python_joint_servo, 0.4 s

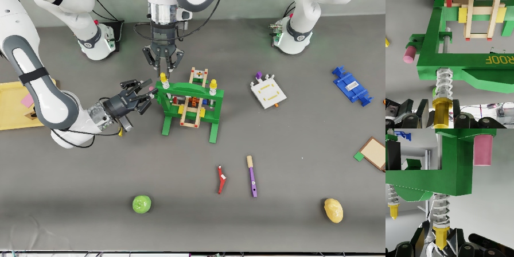R joints -11 27 28 -108 66 85 50, 426 -133 347, -57 82 -2, -82 -57 0, 37. L joints -18 25 -57 -94 56 116 97, 391 -89 365, 53 -11 -84, 16 99 -3, 28. Camera 827 39 1061, -32 -4 -95, 0 100 -4
right.servo_j([-0.194, 0.465, 0.493, -1.884, 1.159, 1.491, 0.878])
right.gripper.move(0.037)
left.servo_j([-0.311, 0.431, -0.991, -1.634, 0.974, 2.026, 1.697])
left.gripper.move(0.028)

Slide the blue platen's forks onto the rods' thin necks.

right.gripper.move(0.038)
left.servo_j([-0.310, 0.429, -0.992, -1.624, 0.970, 2.022, 1.704])
